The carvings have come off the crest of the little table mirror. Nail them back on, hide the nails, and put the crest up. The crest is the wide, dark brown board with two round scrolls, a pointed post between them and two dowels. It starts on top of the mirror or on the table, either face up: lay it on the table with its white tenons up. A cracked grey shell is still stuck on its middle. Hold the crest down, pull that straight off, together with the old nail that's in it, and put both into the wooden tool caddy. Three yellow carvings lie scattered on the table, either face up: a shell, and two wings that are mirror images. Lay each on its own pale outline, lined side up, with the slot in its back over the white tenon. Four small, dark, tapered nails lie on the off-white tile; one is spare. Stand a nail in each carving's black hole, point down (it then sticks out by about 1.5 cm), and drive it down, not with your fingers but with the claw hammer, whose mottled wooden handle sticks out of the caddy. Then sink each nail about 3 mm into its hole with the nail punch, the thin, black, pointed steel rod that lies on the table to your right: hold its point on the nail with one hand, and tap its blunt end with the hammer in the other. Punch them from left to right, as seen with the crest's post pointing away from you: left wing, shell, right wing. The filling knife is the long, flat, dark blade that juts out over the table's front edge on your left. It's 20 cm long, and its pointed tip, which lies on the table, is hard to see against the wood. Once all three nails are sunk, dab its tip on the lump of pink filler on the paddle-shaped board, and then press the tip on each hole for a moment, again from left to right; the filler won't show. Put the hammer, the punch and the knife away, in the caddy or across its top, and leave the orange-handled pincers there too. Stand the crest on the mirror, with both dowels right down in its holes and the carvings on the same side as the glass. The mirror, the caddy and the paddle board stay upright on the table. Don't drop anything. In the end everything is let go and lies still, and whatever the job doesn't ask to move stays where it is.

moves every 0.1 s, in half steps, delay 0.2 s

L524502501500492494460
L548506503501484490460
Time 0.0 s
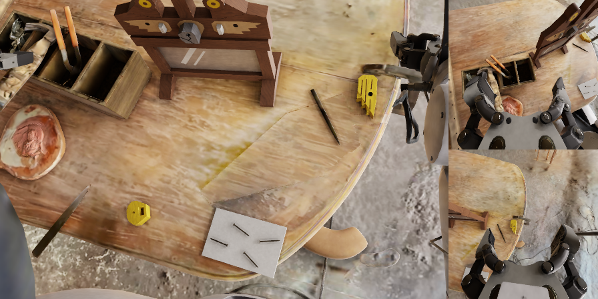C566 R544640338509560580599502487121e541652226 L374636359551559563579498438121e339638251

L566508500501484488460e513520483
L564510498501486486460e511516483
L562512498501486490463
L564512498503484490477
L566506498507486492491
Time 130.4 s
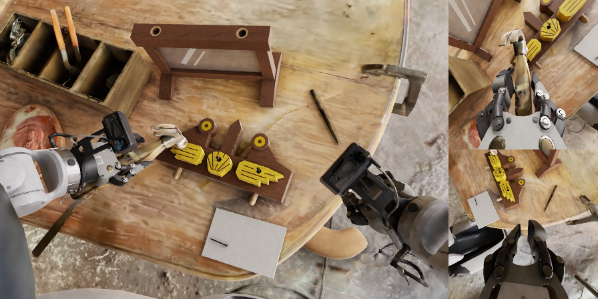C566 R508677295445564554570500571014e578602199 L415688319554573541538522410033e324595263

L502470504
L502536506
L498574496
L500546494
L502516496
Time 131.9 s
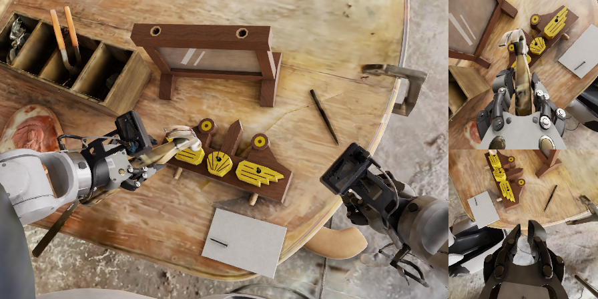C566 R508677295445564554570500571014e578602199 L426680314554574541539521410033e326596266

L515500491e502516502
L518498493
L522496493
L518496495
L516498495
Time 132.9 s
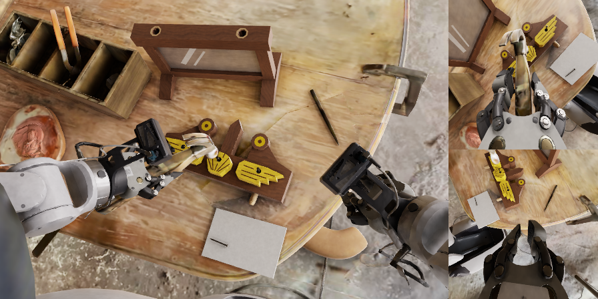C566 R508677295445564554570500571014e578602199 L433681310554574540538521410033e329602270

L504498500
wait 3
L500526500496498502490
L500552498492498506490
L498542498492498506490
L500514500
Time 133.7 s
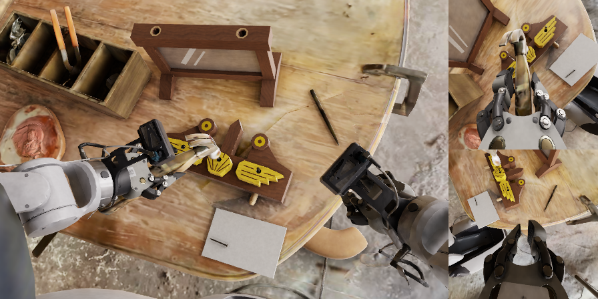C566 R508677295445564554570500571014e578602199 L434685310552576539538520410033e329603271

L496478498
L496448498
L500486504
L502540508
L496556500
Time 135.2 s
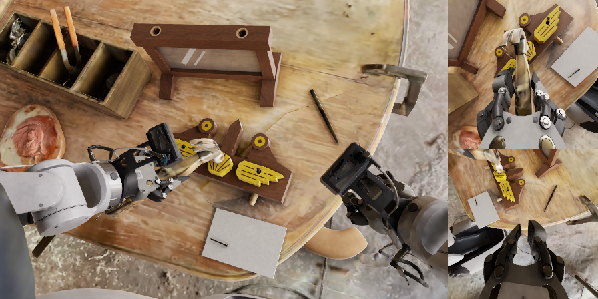C566 R508677295445564554570500571014e578602199 L434689310552576538539519410032e331606272

L498426498
L502466504
L502532508
L494578498
L496550496
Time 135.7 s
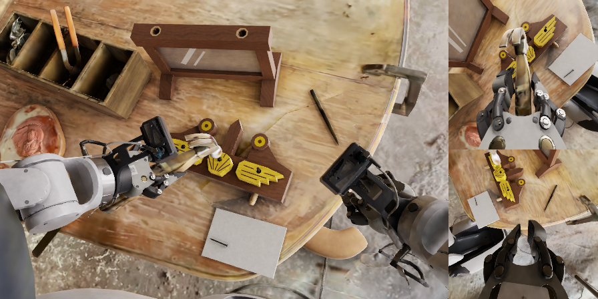C566 R508677295445564554570500571014e578602199 L434685311552576538538519410032e330605271

L498518498
L498462498
L496416498
L520430497
L540474492
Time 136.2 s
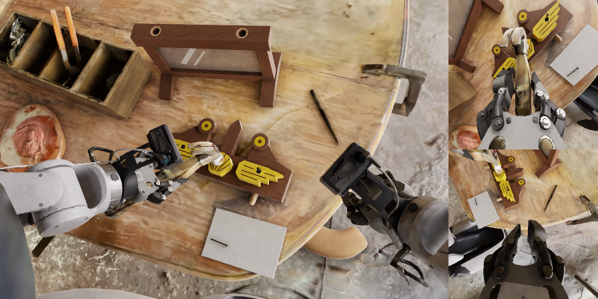C566 R508677295445564554570500571014e578602199 L434684309551578537538518409032e332607273

L547502477e525542520
L549504477e527544520
L545504479
L539502484
L529504488
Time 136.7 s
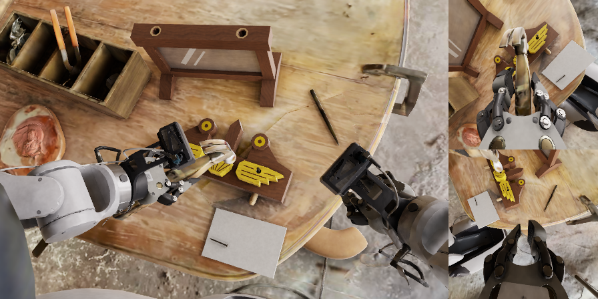C566 R508677295445564554570500571014e578602199 L444681306551577538539519410032e335611276

L516502493
L512502495
L514502497
L516502495
L514502497
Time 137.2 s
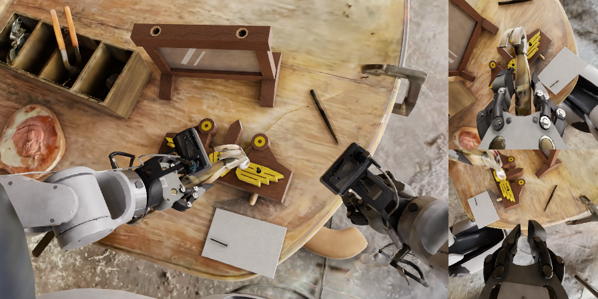C566 R508677295445564554570500571014e578602199 L449681303551577538539518410032e339615279

L512502495
L514500495
L510502497
L506500500
hold
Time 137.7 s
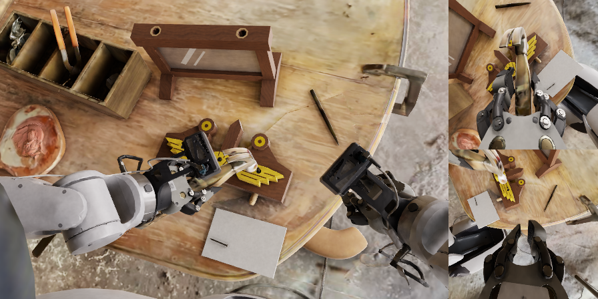C566 R508677295445564554570500571014e578602199 L452681302552577538538518410032e342617280

hold
hold
R497512520492504495512 L506498506498498502490
R496526540483510489512 L514496507494494506490
R489526553481512487508 L512522507496496504490
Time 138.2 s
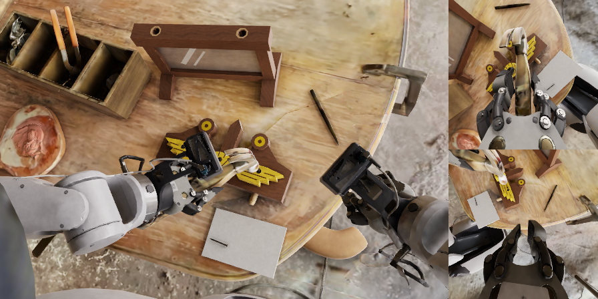C566 R508678296446566553571501571016e577602201 L452682302551577538539518410032e343618281

R487526553481512487500 L508550505
R487526555483510489500 L496544498
R487526555483510489500 L498518494
R489526555481510487500 L500474496
R487526553481510487500 L500444496
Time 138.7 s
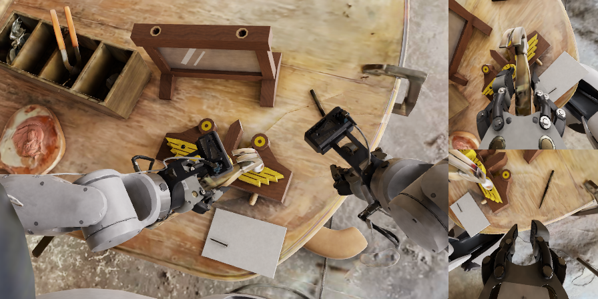C566 R507685308460579546579504561026e575604219 L454687303548579538540518410032e346621283

R490514535490506493500 L502452502
R490512531492506493500 L502510506
R494520536485510491500 L496560502
R490516537490506493500e469516548 L496562498e503530484
R490520541487508491500e461520550 L498532494e499520488
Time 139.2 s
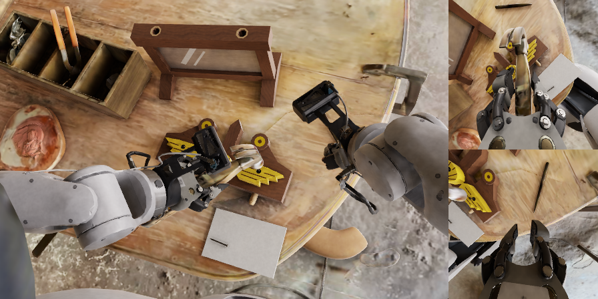C566 R506692318473589536585505552026e567605236 L454685304549579538540518410032e346620283

R491528543481512489500 L498510496
R485526549483512489500 L498476496
R487524547485510489500 L498444496
R490520535488506493500 L502440502
R490518533488506493500 L502498506
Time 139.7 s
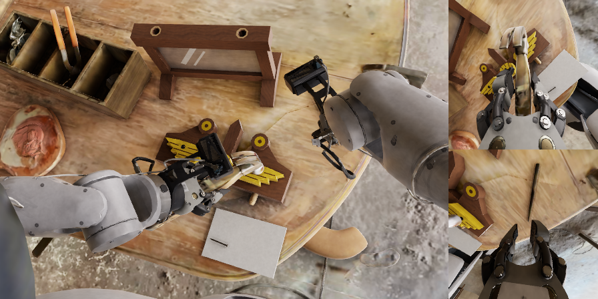C566 R506697328483595527590504544026e557608249 L454686302548580536540517410032e346622281

R492520533488508493500 L498552502
R488518535488508493500 L496574498
R490524539483510489500 L498544494
R489528547481512487500 L498514496e499512490
R486520531490508493500 L498476496
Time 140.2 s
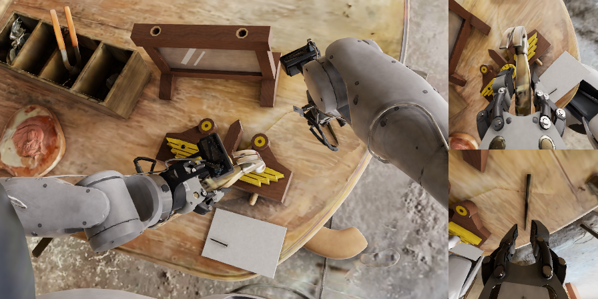C566 R505702337493599514593502536026e542611260 L455690304549579538540518410032e346623281

R487508511 L498446496
R496502500 L502430502
L502486506
L500544502
L496574496
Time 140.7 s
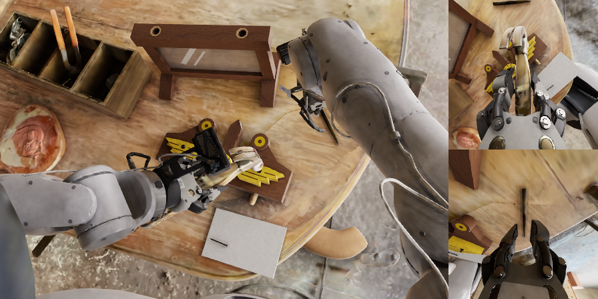C566 R504705341497599510595500532026e530613265 L455682303549579538540518410032e346622281

L498554494
L498524498
L496510496e498508492
L496490494e496502494
L496474494
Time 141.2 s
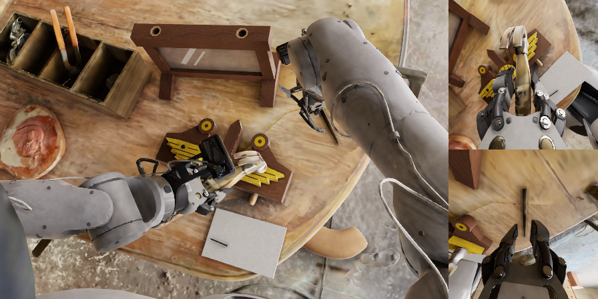C566 R504705341497599510595500533026e530613265 L455691304549579538540518410032e346625280

L500466498
L500466504
L498474504
L500478504
L500482502
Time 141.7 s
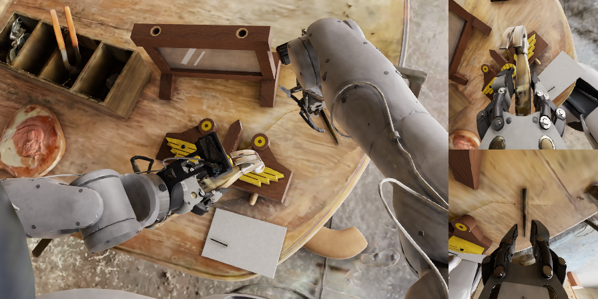C566 R504705341497599510595500533026e530613265 L454685303548580537540517410032e346624280

L500484502
L498484502
L498482502
L500486502
L500492502
